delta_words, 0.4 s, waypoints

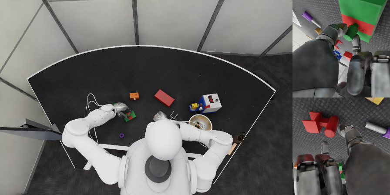R 96 1230 336, 11 95 30, 56 19 -81, 36, tips -54 -74 197, -51 -120 197, -28 -79 95, -8 -80 88, 11 -86 81. L -145 1237 371, 43 85 -31, 34 17 93, 16, tips -46 86 188, -46 113 190, -26 85 90, -5 87 85, 13 92 75. Camera 1293, 0 92 40, 100 0 0

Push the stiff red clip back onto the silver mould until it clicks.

R right 2 down 21 away 6 tipaway 0 close 1m500500500 L right 0 tipaway 0 close 16t500500500l500500500
